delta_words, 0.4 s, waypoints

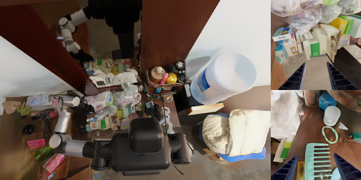R 127 1288 276, -25 71 66, 92 -3 38, 73. L -376 1160 179, 29 95 -11, 94 -26 22, 46. Camera 1331, -1 95 32, 100 1 0

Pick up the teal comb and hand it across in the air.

R right 4 down 35 cw 2 tipleft 1 close 1 L right 0 close 1
